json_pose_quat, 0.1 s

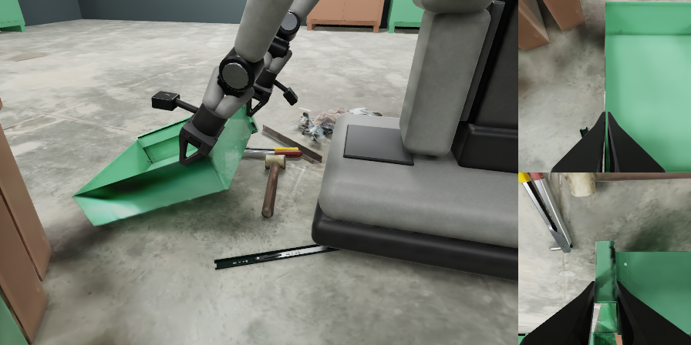R 436 -107 211, 38 6 -93, -14 99 1, 24. L 469 249 224, 55 7 -83, 13 -99 0, 3. Camera 153 797 543, 24 -83 -50, -96 -27 0
{"right": {"position": [0.436, -0.107, 0.211], "rotation": [0.193, -0.067, 0.979, 0.017], "gripper": 0.024}, "left": {"position": [0.469, 0.249, 0.224], "rotation": [0.019, -0.956, -0.062, -0.287], "gripper": 0.003}}

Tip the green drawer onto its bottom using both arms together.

{"right": {"position": [0.442, -0.122, 0.160], "rotation": [0.244, -0.072, 0.967, 0.016], "gripper": 0.014}, "left": {"position": [0.463, 0.233, 0.175], "rotation": [0.020, -0.939, -0.070, -0.337], "gripper": 0.000}}
